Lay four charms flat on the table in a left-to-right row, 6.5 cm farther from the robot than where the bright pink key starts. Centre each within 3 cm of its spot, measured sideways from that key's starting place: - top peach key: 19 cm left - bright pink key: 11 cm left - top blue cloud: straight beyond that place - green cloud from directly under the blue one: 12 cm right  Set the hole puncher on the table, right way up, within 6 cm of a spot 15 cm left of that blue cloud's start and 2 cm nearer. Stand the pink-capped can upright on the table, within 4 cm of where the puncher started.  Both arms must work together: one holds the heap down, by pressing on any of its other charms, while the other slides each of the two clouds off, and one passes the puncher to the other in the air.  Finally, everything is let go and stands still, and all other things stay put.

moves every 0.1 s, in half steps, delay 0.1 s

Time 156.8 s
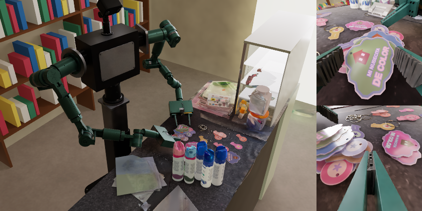C534 R530812622578551536541500409000e403761578 L538810653507543410400498491074e495762779 E500541

L499496513
L497500524
L497502530
L497502530e519482536
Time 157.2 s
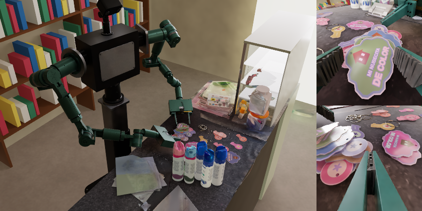C534 R530812622578551536541500409000e403761578 L537809656508543410400498491074e495760782 E500541

L497502519e517488526
L497502519
L500500524
L499502528
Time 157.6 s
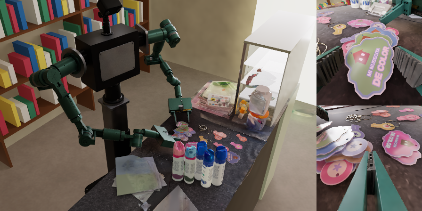C534 R530812622578551536541500409000e403761578 L537809660508543410400498491074e498757787 E500541

L497502524
L498502520
L498494520500494500500
L498488523500488500500
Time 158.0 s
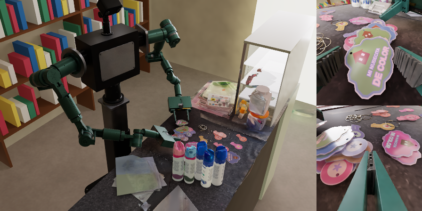C534 R530812622578551536541500409000e403761578 L537809665508543410401498490074e499753792 E500541

L498486526500486500500
L498492517500490500500
L499488513500488500500
L501480514500482500500
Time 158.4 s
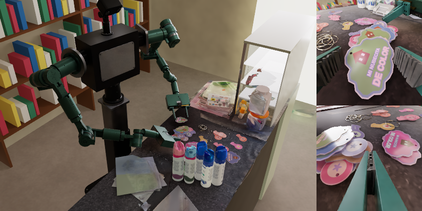C534 R530812622578551536541500409000e403761578 L536806669516543411402498481074e489749793 E500541

L499478518501478501500
L499486513501484501500
L499496504e489492501
Le510498509
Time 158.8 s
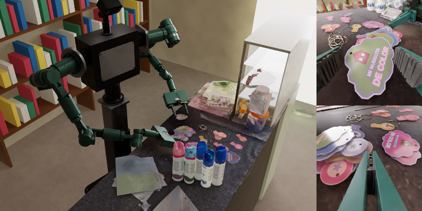C534 R530812622578551536541500409000e403761578 L536802671526543414405497469074e475745789 E500541

hold
hold
hold
hold
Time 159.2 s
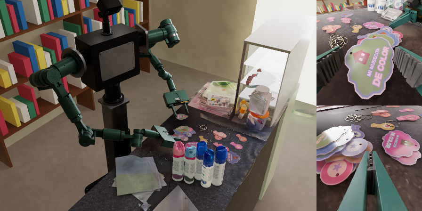C534 R530812622578551536541500409000e403761578 L537802671527543414405498470074e477745790 E500541

hold
L498500496499502501500e510502504
L492500485497504503500e516510501
L487498469496508504500e521520495
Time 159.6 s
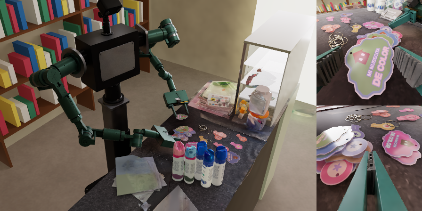C534 R530812622578551536541500409000e403761578 L536802671526543413405497470074e478746790 E500541

L482494454496512507500e531530487
L477492442495514509500e540538483
L476494435496516507500e548544476
L477494430500518508500e557548470
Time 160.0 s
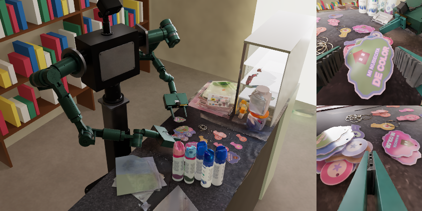C534 R530812622578551536541500409000e403761578 L532801661516541410403490479074e485752787 E500541

L478494429502518507500e565550464
L484494431503516506500e572550460
L493496434506514505500e577548454
L504496436509512502500e581544449
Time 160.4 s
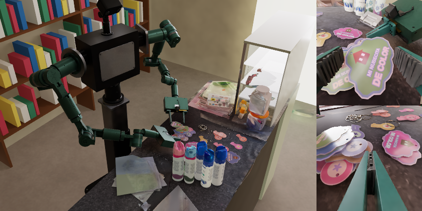C534 R530812622578551536541500409000e403761578 L527800647502544410402484490074e498762779 E500541

L514496440510508498500e584538444
L527496443511502494500e585532442
L540494447511498494500e586526441
L554490452511494491500e585520439
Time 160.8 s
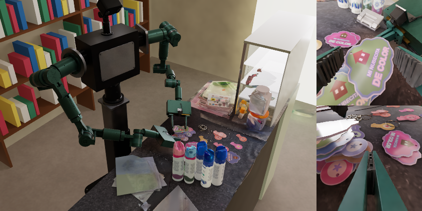C534 R530812622578551536541500409000e403761578 L531800634499551414402484492074e516769768 E500541

L564484456509490490500e581512441
L572478460506486487500e577506445
L575472462504484487500e571500448
L575470468502482489500e566496452
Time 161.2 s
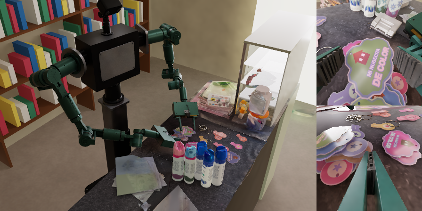C534 R530812622578551536541500409000e403761578 L544797626509556418402491483074e532772756 E500541

L571466473501482490500e557494458
L563466479499484489500e548492465
L553470483498486490500e538492473
L538478488498490493500e527494482
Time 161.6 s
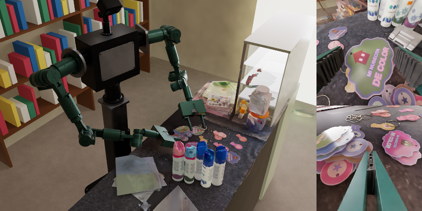C534 R530812622578551536542500409000e403761578 L558790621523555420404498470074e543771748 E500541

L522486493498494496500e515496489
L508494497e506498497
hold
hold
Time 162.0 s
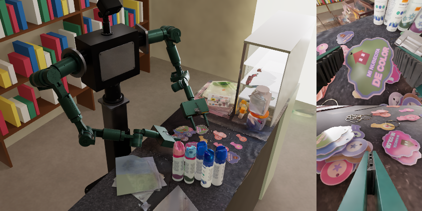C534 R530812622578551536542500409000e403761578 L561788619528554420406500467074e546770746 E500541

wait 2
L503504497e501500499
L508510485e502500486
L515520468503500500500e503502470
L522528452e502502453
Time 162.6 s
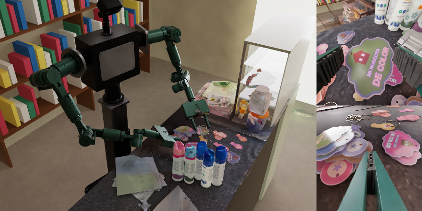C534 R530812622578551536542500409000e403761578 L563790618528555421406501466074e546770744 E500541

L528532439504500498500e502502442
L535534432e502498432
L537534423504498498500e503494422
L540536417506498500500e502490415
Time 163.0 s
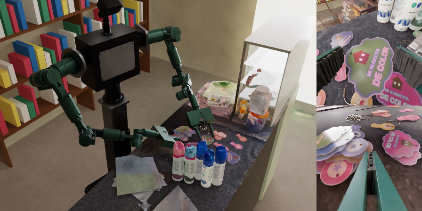C534 R530812622578551536542500409000e403761578 L570797605529557423406503466074e547770732 E500541

L540532415504500501500e503486411
L540528417504498501500e502480412
L537522418504498501500e500474411
L533516422503500503500e500470414
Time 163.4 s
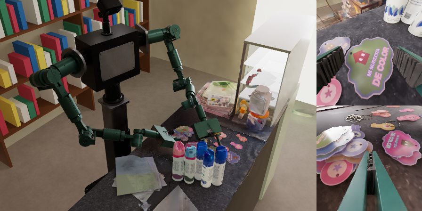C534 R530812622578551536542500409000e403761578 L579805588530560426406504465074e547766714 E500541

L529512429503500503500e499468421
L525510437503498503500e499466426
L521504444e498466434
L518500454501500501500e497468443
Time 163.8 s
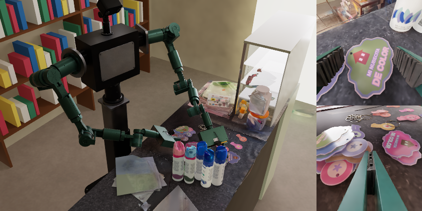C534 R530812622578551536542500409000e403761578 L585808574530563428407503464073e547760698 E500541

L511500464503500503500e496472453
L509498473e498478466
L504498484e498488482
L501498493e498496493
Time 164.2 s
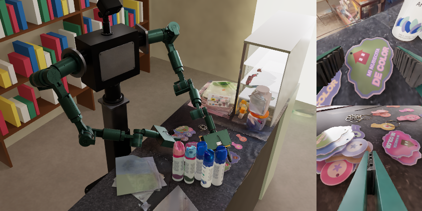C534 R530812622578551536542500409000e403761578 L587809567529564429407503464073e547755689 E500541

hold
hold
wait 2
R500494500 L501512496
R500488500 L503524494
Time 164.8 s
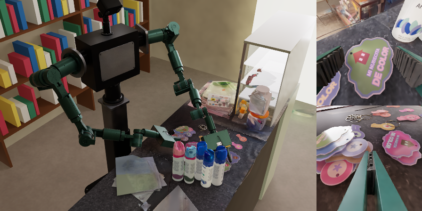C534 R530812622578551536541500409000e403761578 L588809567529564429407502464073e546754688 E500541

R500488500 L502526491
R500492500 L501516493
R500488500 L498506496
R500482500 L499504499
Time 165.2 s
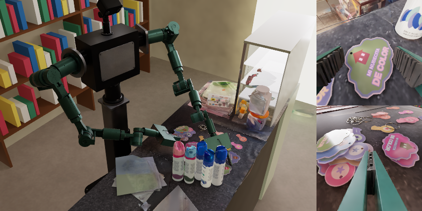C534 R530810622578551536541500409000e403761577 L588813566529564429407502464073e545753686 E500541

R496482499500500500516 L500502500500500500514
R494482497500500500516 L500502500500500500507
R496488496499500501527 L496492507
R497492497499500501517 L495482514
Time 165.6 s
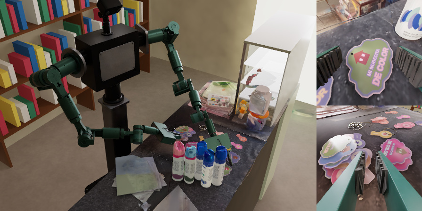C534 R530805622578551536541500409019e403762577 L588813565529564429407502464080e545753686 E500541

R496492499500500500509 L492484517
R496494499 L495486520
R499496499 L496488516
R499494499500500500516 L496490513
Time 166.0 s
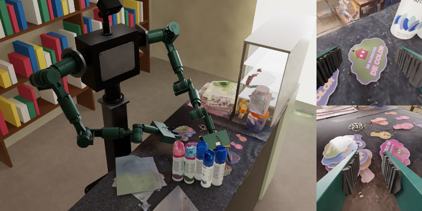C534 R529804621578551536541500409032e402762576 L586809569529564429407502464080e546756691 E500541

R499496499500500500516 L495488512
R499496499500500500508 L495488512
R497496500 L498490511
R497496500 L498492509
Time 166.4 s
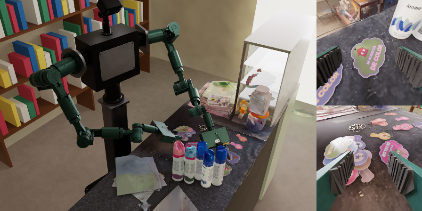C534 R529802621578551536541500409048e402762576 L585806571529564429407502464080e547757693 E500541

R499498499 L498492509
R499498499 L498492509
R499498499 L499494507
R499498499 L497496506
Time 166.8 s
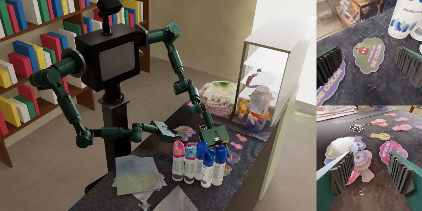C534 R528802621578551536541500409048e401762576 L585804573529564429407502464080e547758695 E500541

L499498504
R499496499500500500516
R497494500500500500516
R497494500500500500509
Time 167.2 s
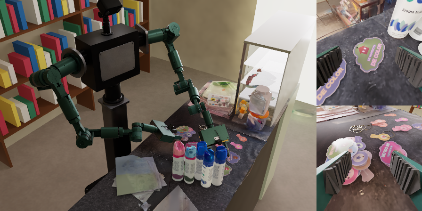C534 R528801621578551536541500409059e401762575 L585804573529564429407502464080e547759696 E500541

R497496500
R499496499
R499496499
hold
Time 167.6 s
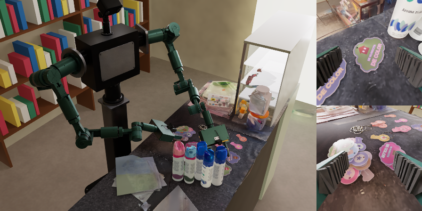C534 R528800621578551536541500409063e401762575 L585804573529564429407502464080e547759696 E500541

R499498499500500500516
R499496499500500500516
R497496500500500500509
R497496500
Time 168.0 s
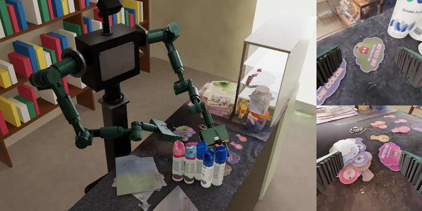C534 R527799621578551536541500409079e400762575 L585804573529564429407502464080e547759696 E500541

hold
R499498499
R499496499
R499496499
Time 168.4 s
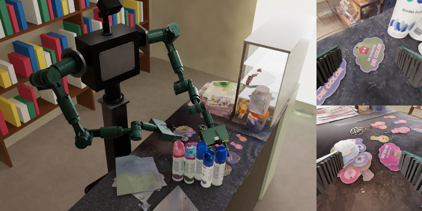C534 R527798621578551536541500409079e400763575 L585804573529564429407502464080e547759696 E500541

hold
hold
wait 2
R499498499500502503500e501500501
R500494497502504507500e506498505
